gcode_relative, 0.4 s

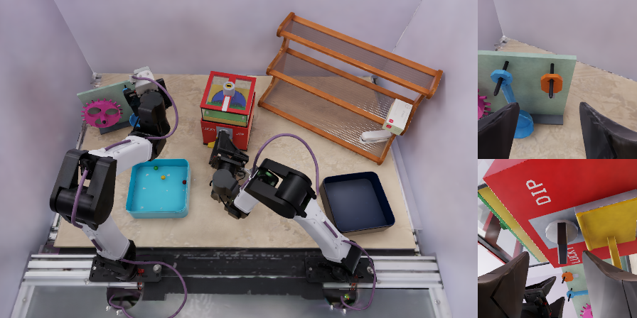R 387 42 109, 98 -18 1, 7 33 -94, 57. L 493 275 206, 92 39 -10, 39 -92 5, 64. Camera -155 3 963, 48 -2 -88, 0 -100 2

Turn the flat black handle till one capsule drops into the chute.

T1 G91 G1 X0.1 Y-0.2 Z0.5 A0.0 B-0.1 C-0.2 S57.9
T2 G91 G1 X0.0 Y0.0 Z0.0 A0.0 B0.0 C0.0 S63.3
